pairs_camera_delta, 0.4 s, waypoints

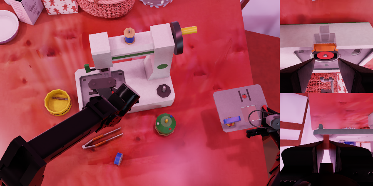R 365 51 986, -16 -60 78, -98 17 -7, 8. L -97 24 1098, -11 -20 97, -99 15 -8, 48. Camera 1106, 0 -36 -93

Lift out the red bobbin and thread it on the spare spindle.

R: position x=+0 y=+0 z=+0 grip=-8 | L: position x=+0 y=-9 z=-3 rotation rx=+2.1 ry=-0.2 rz=-1.1 grip=-1
